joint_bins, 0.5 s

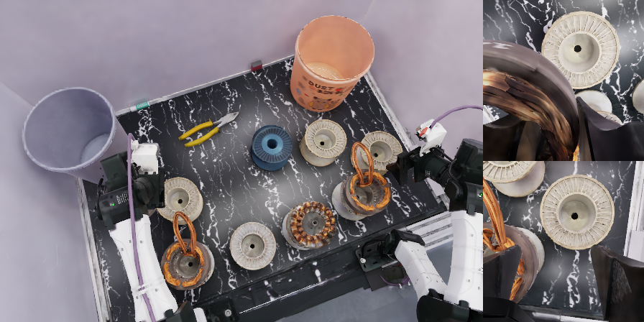R joints -33 51 55 -52 -30 -30, 230 -370 218, 76 10 -64, 15 -99 3, 74. L joints 2 99 104 -73 10 20, 359 303 225, 39 -16 -90, -35 -94 2, 34. Camera 122 145 1045, 29 -11 -95, -33 -94 0

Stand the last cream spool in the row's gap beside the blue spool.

119 155 111 177 131 137 217 128 128 128 128 128 128 0
